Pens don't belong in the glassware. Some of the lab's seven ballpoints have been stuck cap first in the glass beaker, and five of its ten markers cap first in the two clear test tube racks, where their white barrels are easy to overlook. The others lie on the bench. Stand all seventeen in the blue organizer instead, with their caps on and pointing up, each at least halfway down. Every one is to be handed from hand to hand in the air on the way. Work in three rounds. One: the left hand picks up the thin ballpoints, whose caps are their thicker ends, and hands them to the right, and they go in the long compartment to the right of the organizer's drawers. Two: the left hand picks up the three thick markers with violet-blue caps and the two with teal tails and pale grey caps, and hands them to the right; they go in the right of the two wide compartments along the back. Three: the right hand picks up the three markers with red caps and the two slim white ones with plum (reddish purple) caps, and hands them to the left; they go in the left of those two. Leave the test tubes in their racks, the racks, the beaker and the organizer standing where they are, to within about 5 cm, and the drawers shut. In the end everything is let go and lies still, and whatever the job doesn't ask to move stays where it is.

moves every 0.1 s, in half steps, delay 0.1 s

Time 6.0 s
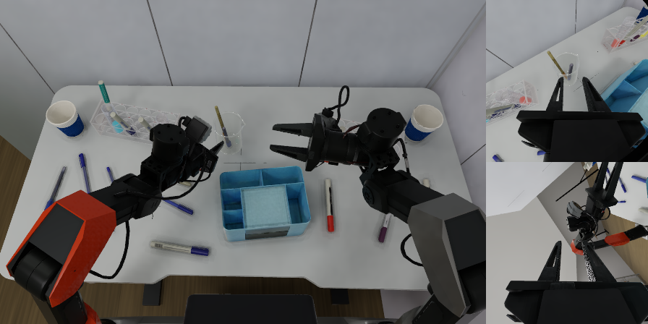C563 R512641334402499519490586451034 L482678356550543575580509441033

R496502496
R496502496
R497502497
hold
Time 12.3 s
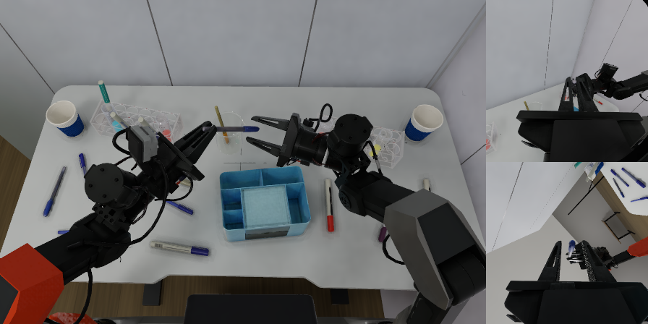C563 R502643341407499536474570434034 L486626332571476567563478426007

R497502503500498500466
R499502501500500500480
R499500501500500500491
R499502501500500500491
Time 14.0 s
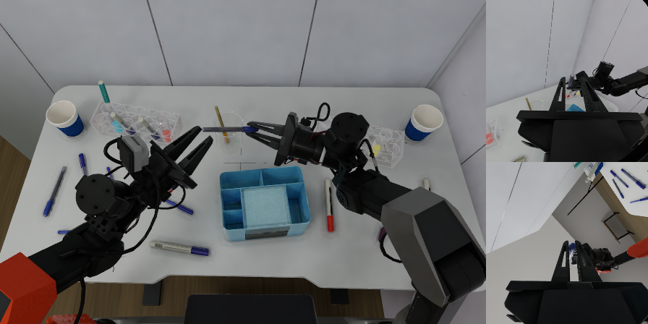C563 R501644341407500536475571434009 L482629330570477568564478426027

R518496502513500490491 L487552532491492508500
R527496502520498486491 L492554546490490510500
R531496504519500485491 L495562552487488510500
R530496505519500485491 L495562552488488511506
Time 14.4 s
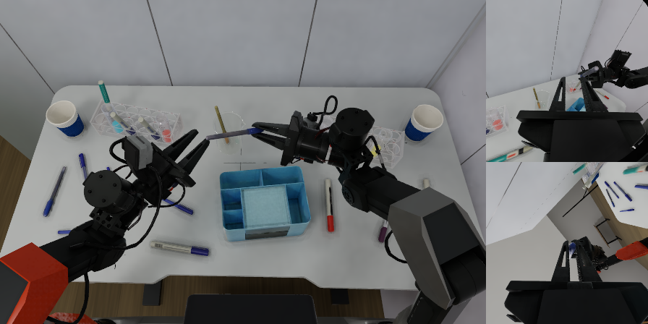C563 R504645342406505535482579441009 L480639336567485572569477431027

R528496501520498484491 L493560554488488511506
R528496503520500484491 L493554554490488510500
R530494502519500485491 L493556554490490510500
R527494499520500484491 L494558555490490510500
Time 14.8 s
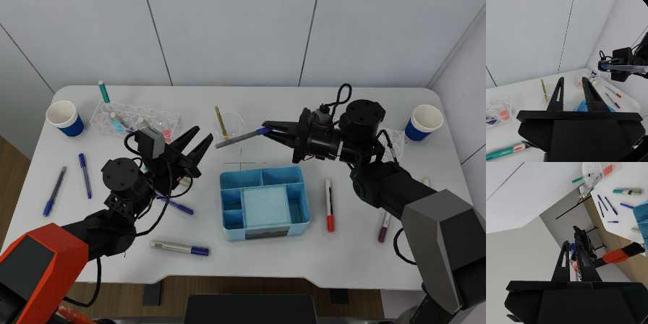C563 R509646342407512535493588453009 L480650345563495578575476438032

R525494501519500485491 L493558554490488510500
R527492499519500485491 L495558552488488511500
R527494499523500484491 L493558554488488511500
R526494498522500485491 L492554552490488510500
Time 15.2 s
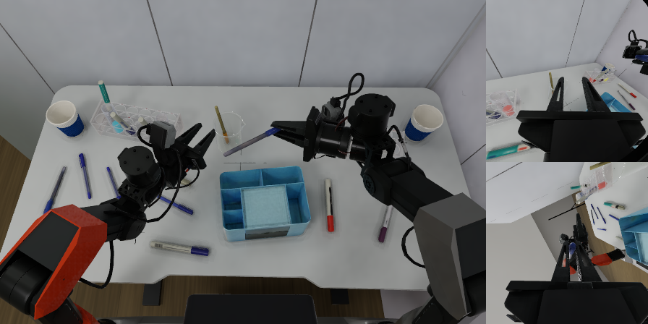C563 R513646342408517536503593463009 L480660353558504581580477444032

R526494498519500485491 L492556552490488510500
R526496498520500484491 L493558554490490510500
R524494499519500485491 L493556551490490510500
R527494496523500481491 L492552546490490510500
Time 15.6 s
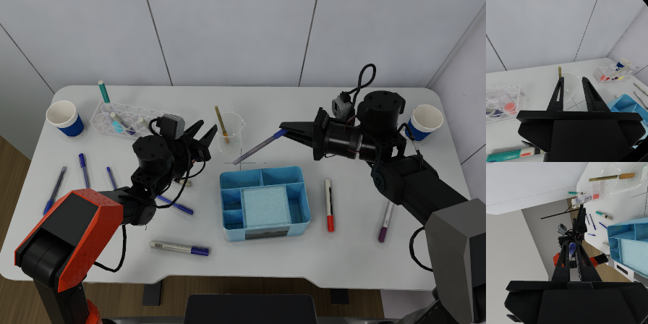C563 R518646341410523538516596479009 L479672363551514585585478452032

R531496495527500477491 L493544542491490508500
R533492494529500475491 L494526528496494504500
R531492492530500477491 L494510514
R530494491529500478491 L494500506
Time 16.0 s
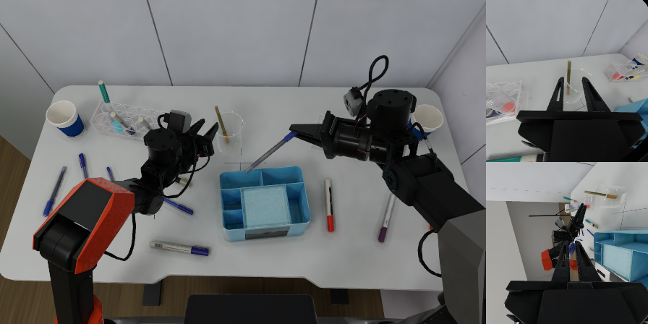C563 R523646340415530542533595498009 L479679369547520586588480457032

R529498489529500475491 L494498506
R529502487529500475491 L496498504
R527502485527500477491 L496498504
R529502484526500475491 L496500504
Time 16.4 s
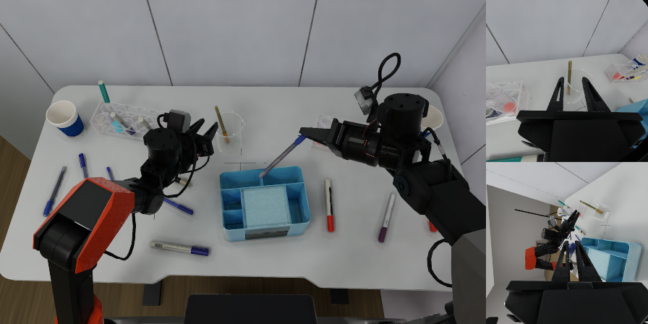C563 R528645338420535549548586518009 L478679369546520586588480457032

R526502484529498475491 L497500503
R524504482529498475491
R523506481527500477491
R520508481529500475491
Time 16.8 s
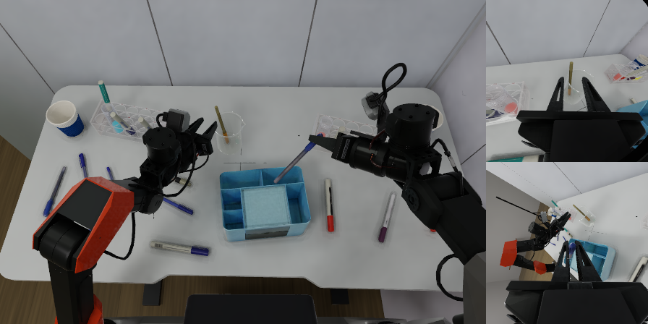C563 R533647335426539555562570535009 L478679370546520586588480458032

R519510479529498475491
R515514478529498475491
R513518479527498477491
R506512483516498488491
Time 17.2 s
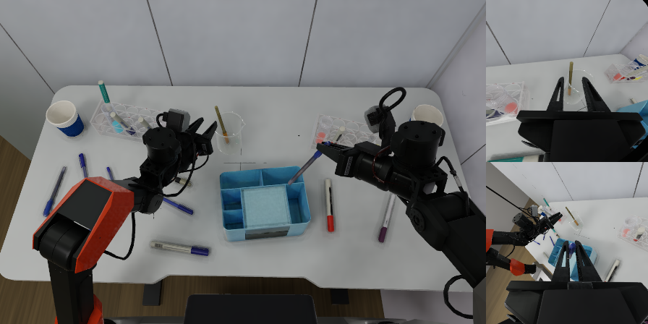C563 R536649332433539563573549548009 L478679370546520586588480458032

R502512487512500489491
R500514489514500486491
R499514487516498488491
R500512489514498489491
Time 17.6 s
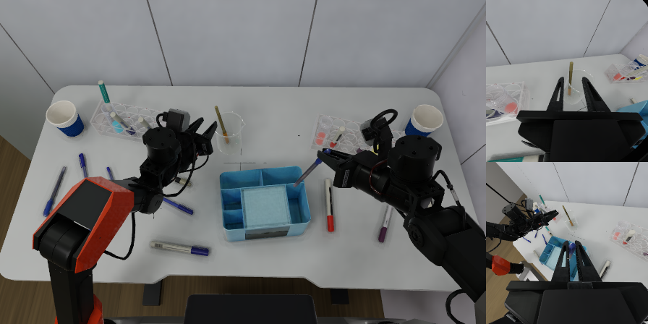C563 R537651330436538567577537552009 L478679370546520586588480458032

R499514490512498489491
R496514490512498489491
R496512490509498492491
R497506494504498496491
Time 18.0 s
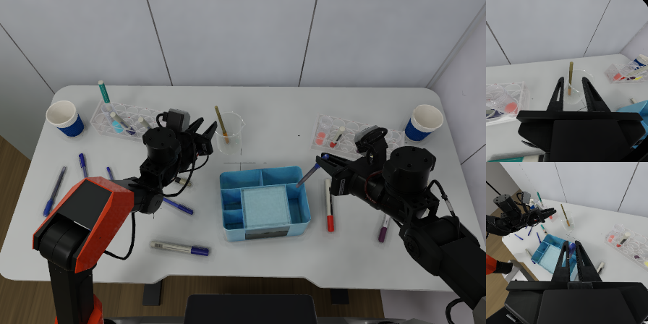C563 R536654329438537569579526556009 L478679370546520586588480458032

R500502497
hold
hold
hold
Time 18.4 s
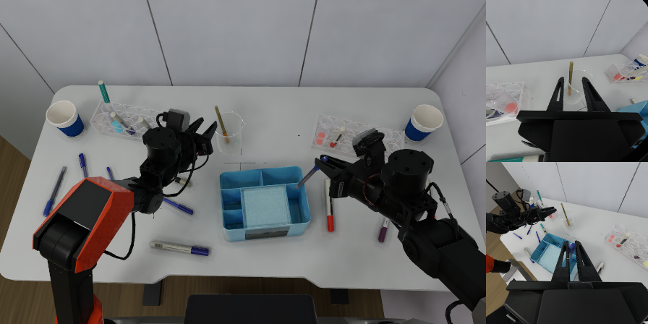C563 R536654329438537569579525556009 L478679370546520586588480458032

hold
R500508500 L504502507
R500518500 L507504516
R497544503 L515510530
R494564506 L519516540
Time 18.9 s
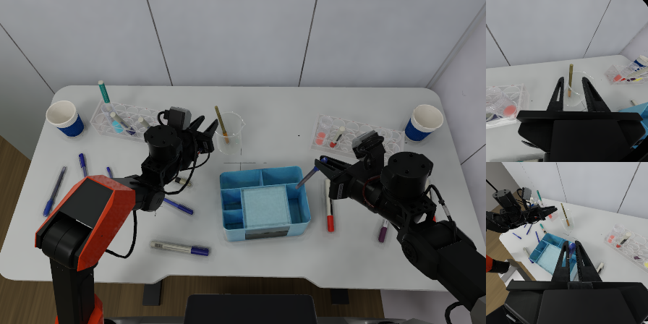C563 R536655329438535570579524557009 L479679372546520587588480458032

R491582505 L519514540
R490584507494500497491 L518514536
R490578504494500497491 L514508526
R490574504 L509506519
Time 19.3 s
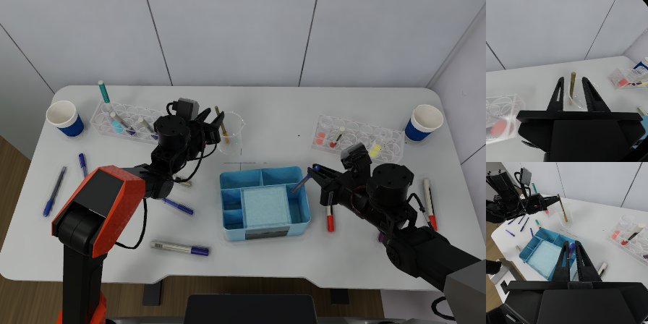C563 R534669330439536570579523557009 L482681379546520587588480458032

R491562503 L505504509499500501468
R494554503 L503502503500500500468
R496538501 L501500499500500500482
R497530500 L501500499500500500495
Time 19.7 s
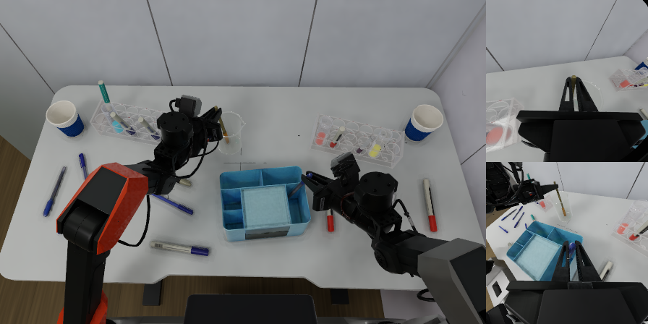C563 R533679331439537570579523557009 L483682380546520586588480458007

R497516500 L501502499500500500495
R500508500 L501502499500500500495
R500502500499500501514 L501484499
R500502500499500501514 L501466499
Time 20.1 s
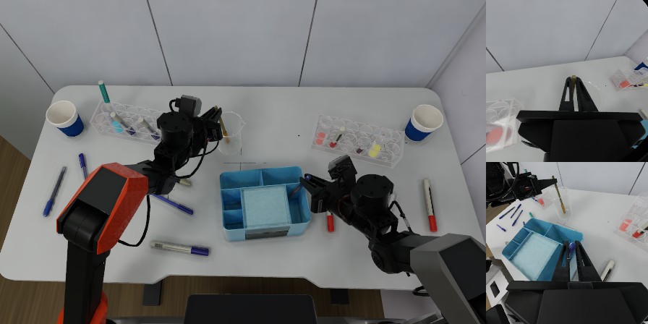C563 R533681331439537570579523557010 L483682380546521586588480458007

R500502500499500501511 L500438500
L501416501
L501424501
L499426501
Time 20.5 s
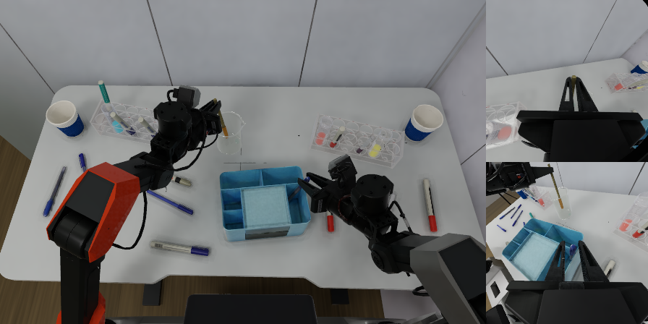C563 R533681331439537570579524557022 L483672380546522586589480458007

L499426501
L497418503
L497436503
R506490494 L497438500500500497495
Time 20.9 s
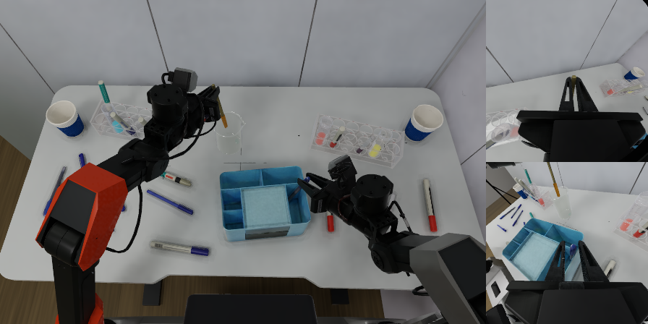C563 R532682331439537569579524557022 L483661380546522586589480458007

R512480489 L499436496494502497495
R513470488 L500426497494502494495
R507458485517494495500 L502440484486504488495
R503452477530486491500 L505468470474506484495
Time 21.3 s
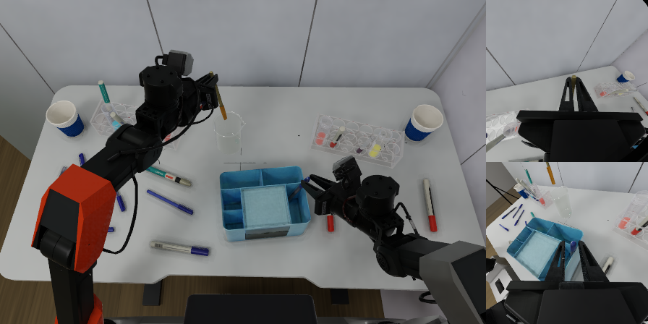C563 R534679329438538569578523558022 L483649379547525584587476458007

R495458477536482491500 L507490463468506484495
R491466481537482490500 L505496465469508482495
R485476484534482489510 L505500465469508482495
R481478483533482488510 L502504468468506484495
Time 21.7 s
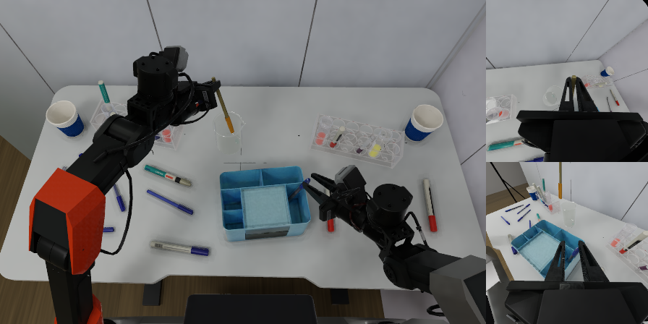C563 R533672326433527569573505569022 L485648373555536576582459460007

R478480482533482488506 L505504468468506484495
R476480484534482489500 L505506468468506484495
R475482485534482489500 L505510468468506484495
R474486484533482488500 L505514468466508482495
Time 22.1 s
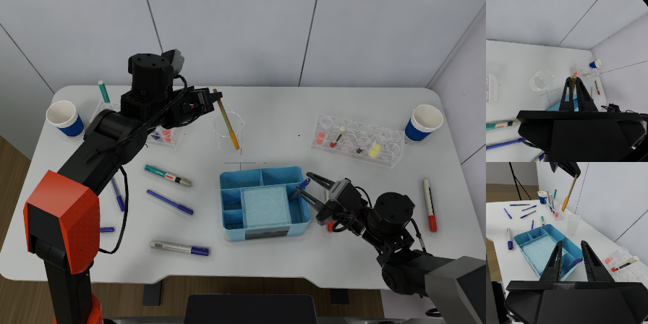C563 R529666322425514565562478576031 L487649364564546561573439470007

R472484485533482488500 L506514469466508482495
R473484487533480488500 L505514470466506485495
R473484487533480488500 L506514469466506485495
R475484488534482489500 L505514468468506484495
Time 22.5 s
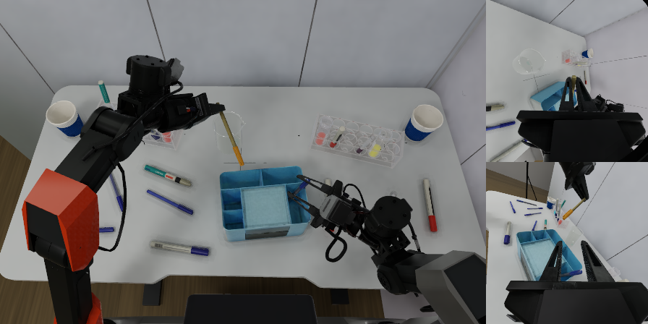C563 R524663319418507557548455575031 L489652357573551545563425482007

R473482487536482488500 L504514469468506484495
R472484488533482488500 L502518468465508484495
R472480488534482489500 L504516466465508484495
R472480488536482491500 L505518468464506485495
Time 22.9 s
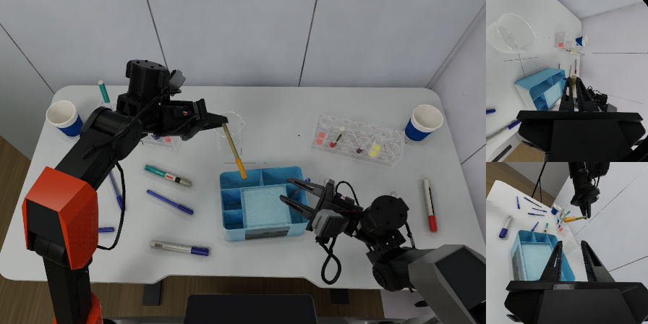C563 R519660317411502546534434567031 L490654350582550528552415497007

R472480488534482489500 L506518466465506486495
R472480488536482488500 L506518466466508485495
R472478488534482489500 L505518468466508485495
R476482490530484491500 L503516472469506485495
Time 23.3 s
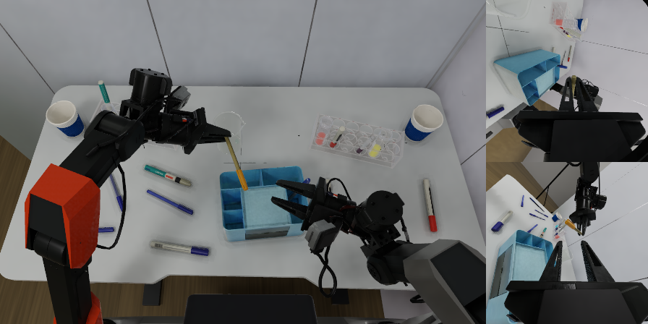C563 R513656314406499535520416551031 L492657343588545512543411516007

R483488494521488493500 L500510480478502491495
R486490494517490495500 L499508487485502495495
R486490494517490495500 L500500489492502494495
R485488493517490495500 L500502492493502496495
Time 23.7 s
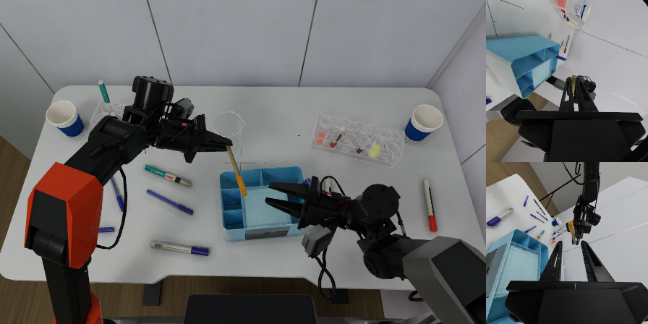C563 R510654312403499526511409539031 L493659339591540503538412528007

R486488494517492495500 L499504490492502497495
R486488494517492495500 L500502494493500498495
R486488494517490495500
R490490496511494497500
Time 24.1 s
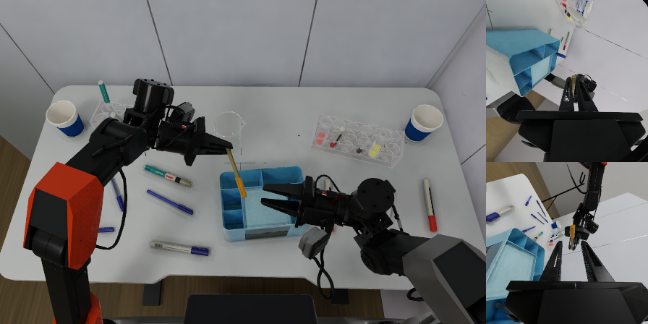C563 R508653311402501520505405529031 L493660338592539501537412531007

R496492498
R499496499
R499496499
R499494499
R499494499
R499496499
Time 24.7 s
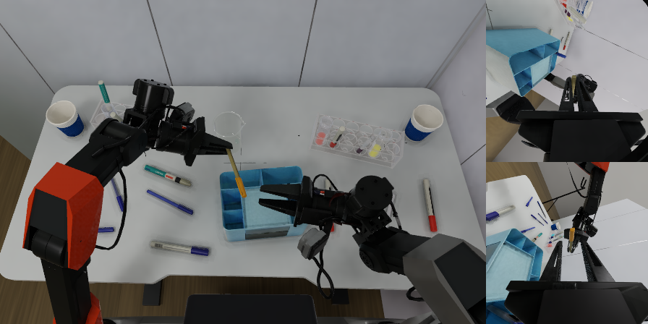C563 R507652311402501518504404527031 L493660338592539501537413531007

hold
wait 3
R491500503
R484498504
R470498506
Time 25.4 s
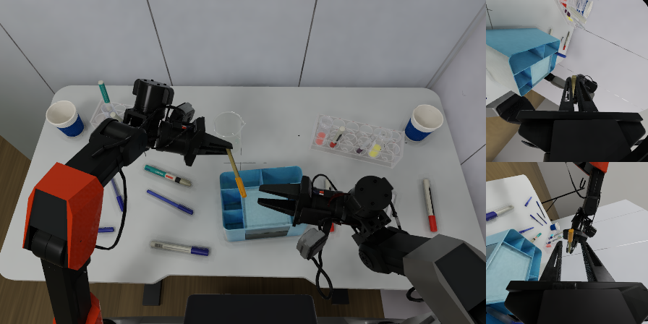C563 R506651311402500518504403526031 L493660338592539501537413532007

R459502509
R457504507
R462504506
R474502505
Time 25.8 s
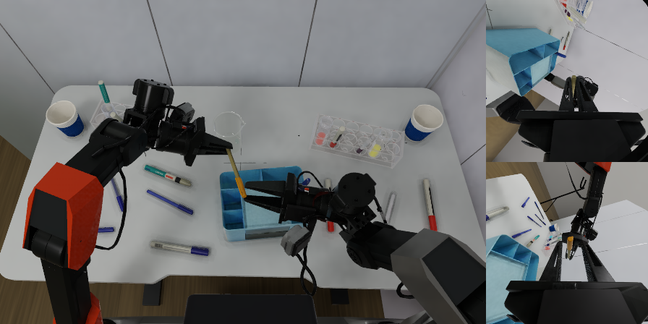C563 R499651312402500518504403525031 L493660338592539501537413532007

R482504504
R490502504499500499469
R496504501499500499469
R499502501499500499482
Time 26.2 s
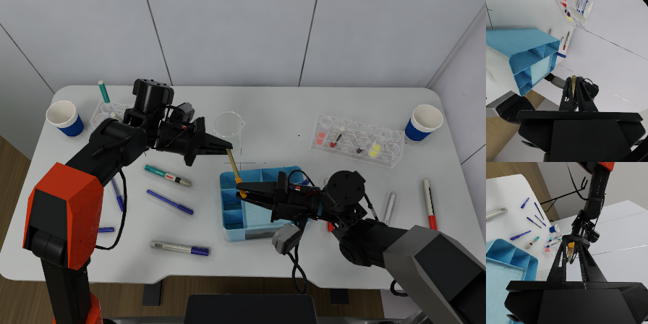C563 R496651313402501518504404526014 L493660338592539501537413532007

R499500501500500500490
R500500503500500500490
R500500500499500501490
L500500500500500500521
L500500500501500499521
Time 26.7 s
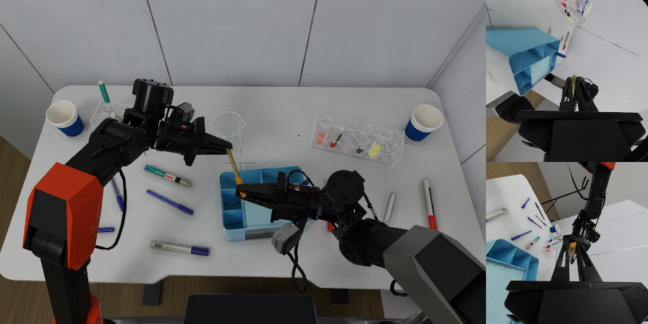C563 R496651313402501518504404526010 L493660338592539501537413532009

L500500500500500500515
hold
hold
hold
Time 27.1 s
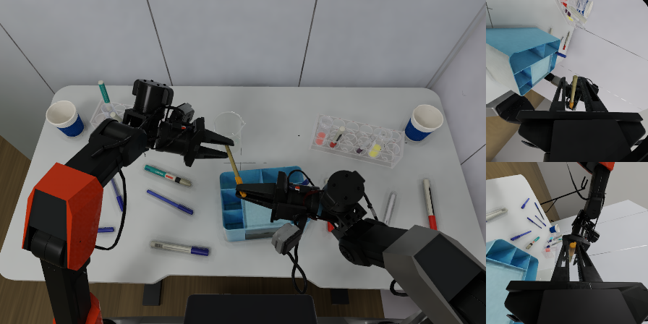C563 R496651313402501518504404526010 L493660338592539501537413532026

hold
L484492501
L467486501
R503500500496504501490 L445498503494492511500
R504498502492508500490 L431512500487486521500
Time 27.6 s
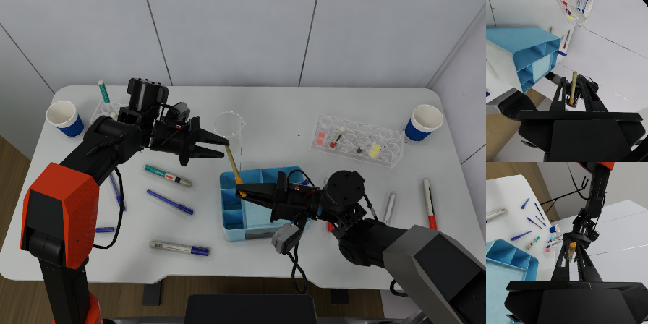C563 R496651313402501519504404527010 L489659337592540500538413533026

R510494499483516502490 L439526497484482526500
R514486498479524507490 L451536497484480526500
R517488495477524505490 L458542493482482528506
R517490495476524504490 L458546491480482528506
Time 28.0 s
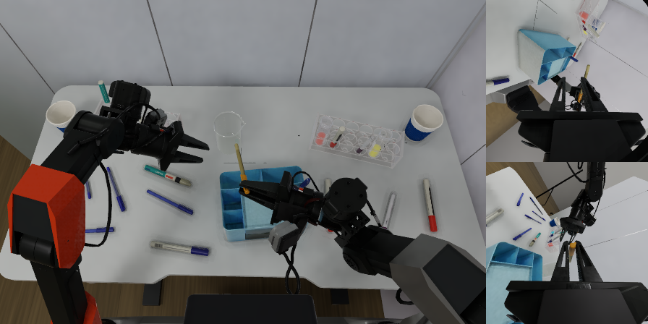C563 R498651314405502532511409539010 L478665337583556505548425545028

R517488498476524506490 L456546492480482528500
R516486496476524506490 L456546492482482528500
R517490500476524504490 L456546492482482528500
R517486500477524505490 L458546491480482528500
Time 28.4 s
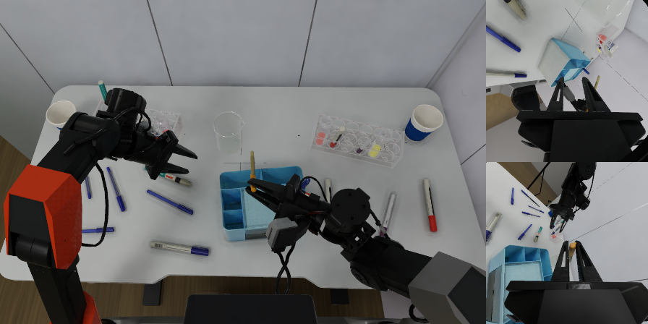C563 R502650315413507549523418553010 L470674336569572507555442560032

R518482505477526508490 L458546491480482528500
R517484503476524506490 L456548492481482529500
R517484506477524505490 L456552492481482529500
R518484508479524507490 L458550491480482528500
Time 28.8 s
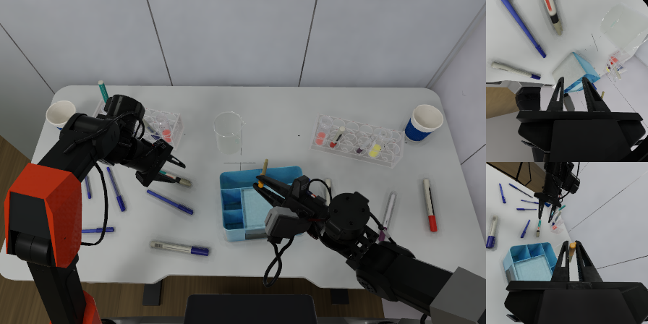C563 R506649317424515563537430561010 L461682334552585505556461573032

R520486509477524508490 L459550489480482528500
R522488509476526506491 L458550491480482528500
R522486512477526505491 L456550489480484528500
R521488510477524505491 L458550491480484528500
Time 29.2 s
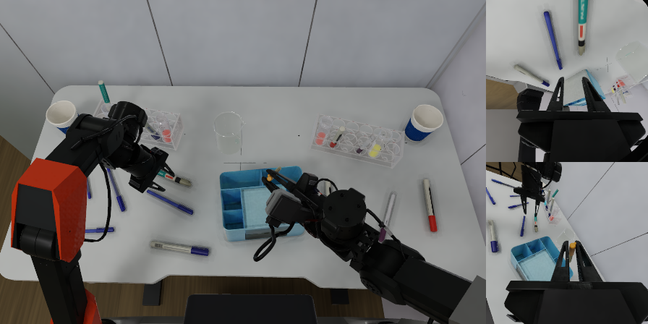C563 R510649319437525573552444564010 L453692333534594500552481583032

R511490506487514504491 L473532492487488518500
R513492507487514504491 L482522495490492512500
R520498512479520507491 L480520494491492514500
R524502516476526506491 L486516497494494508500
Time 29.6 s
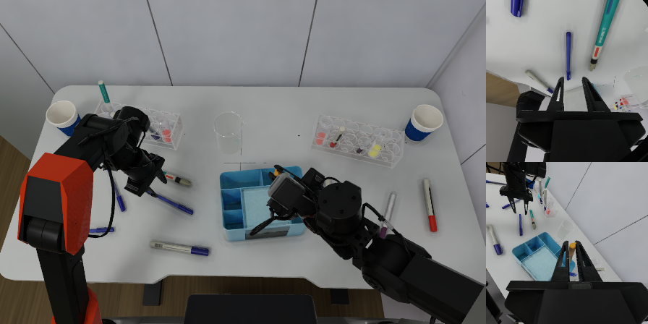C563 R514649321446533577563455563010 L448698331522597493547495588032

R522506518476526504491 L494508497
R512506513484514501491 L497504497
R508504512490512501491 L497502500
R510508510489514503491
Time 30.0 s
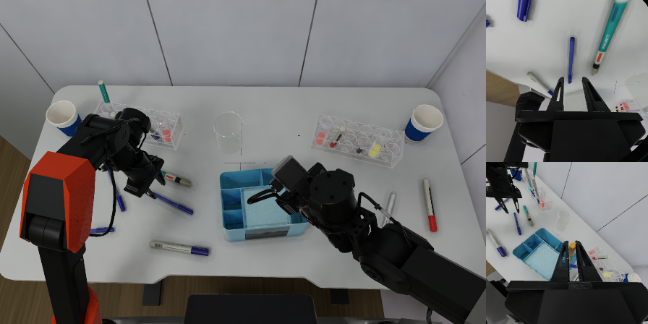C563 R517650323456543579573465559010 L447699331520598492546498589032

R507510510489512503491
R505508509489512503491
R505508509489512503491
R503508511489512503491
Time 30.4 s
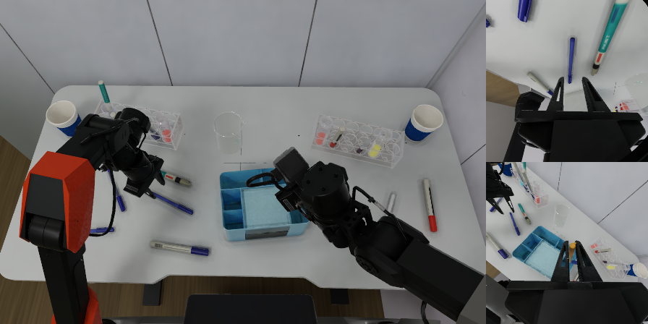C563 R519652324462548579578471556010 L447699331520598492546498589032

R503506509492508500491
R503502506
hold
hold
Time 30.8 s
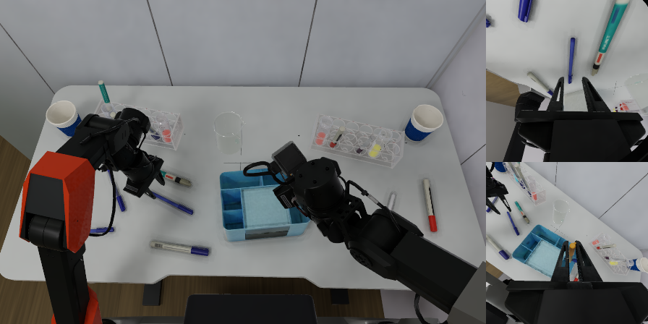C563 R519654326466553578581475553010 L447699331520598492545498589032

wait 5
R500510500 L500510497
R500520500 L500520497
R503546500 L502538496
R506564500 L504552496500502500500
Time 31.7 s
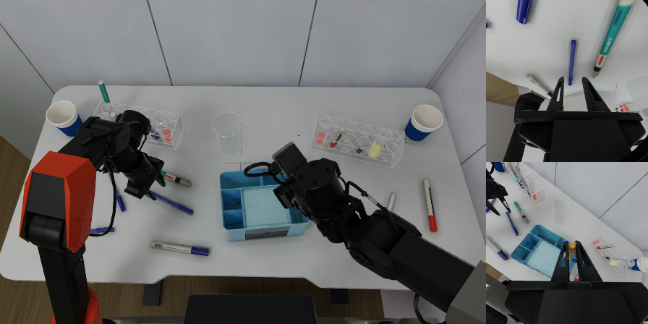C563 R519656326465552578581475553010 L447702331520598492545498589032

R511576500499500499491 L504554493
R513578499 L506550492
R513578499500500497491 L506534494
R511574497 L506524494
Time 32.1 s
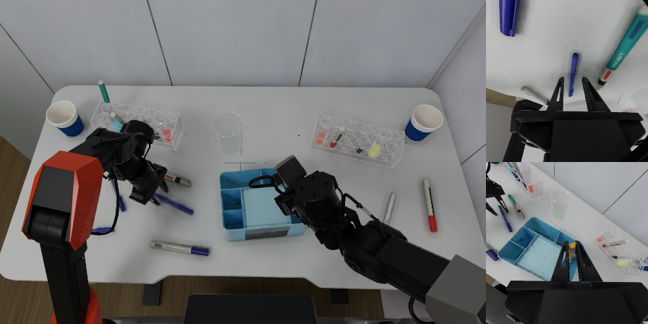C563 R521668327465551579582475552010 L447711331520598492545498589032

R510564499 L504512496500502500468
R508554500 L504504496500502500468
R506538500 L504504499500502500482
R504528499 L506504500500502500494
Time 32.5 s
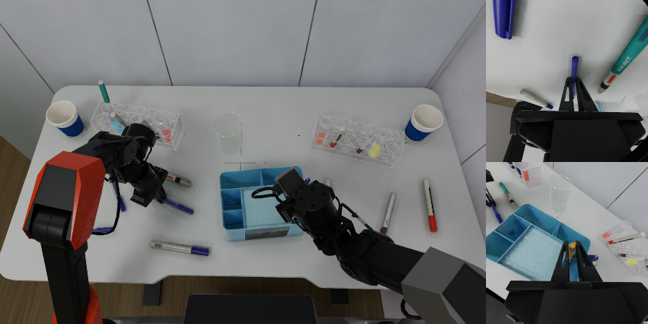C563 R522679327466551579582475552010 L447713330520598492545498589007

R501514499 L506504500500502500494
R501506499 L506504500500502500494
R501504499500500500514 L506486500
R501502499500500500512 L506470500499502499494
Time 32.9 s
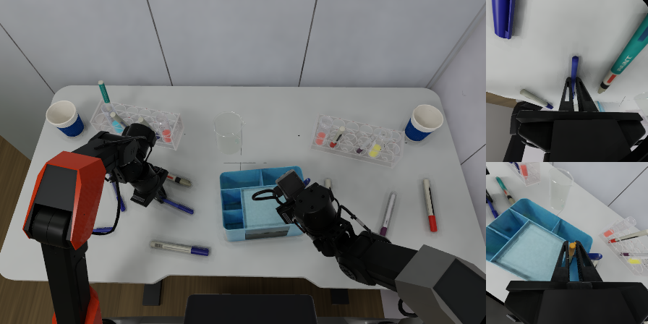C563 R522681327466551579582474552011 L447713330520598492545498589007

R501502499500500500508 L518446499498498486494
L528428501498494477494
L521436502500494480494
L530438502500494480494
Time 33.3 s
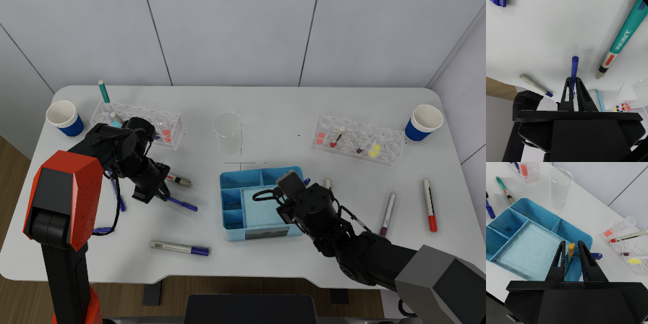C563 R523681327466551579582475552021 L451704329528595489545497589007

L538438499496492476494
L541438500498494474494
R503492494 L544438497498494474494
R505482487 L550438494498494474494
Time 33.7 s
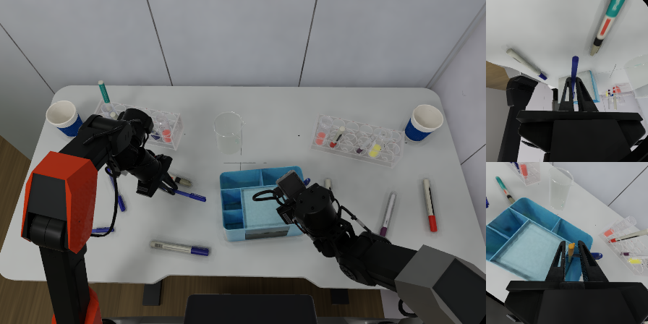C563 R523681327466551579582475552021 L458695329542590487540494591007

R503474486 L548442495499494476494
R499454482502500514500 L557432493498494472494
R496442476504502524500 L567422492495492466494
R492444477505502528500 L565424493498492466494
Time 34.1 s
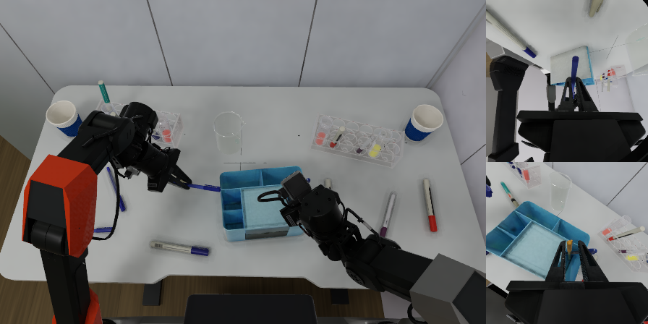C563 R524676324465550579584479551021 L470683328561578487532491594007

R486456483504502527500 L557432493499494470494
R485470487502502523500 L547442494499496476494
R483472488504500524510 L547442494499496476494
R482468487504502527510 L551438493499494473494
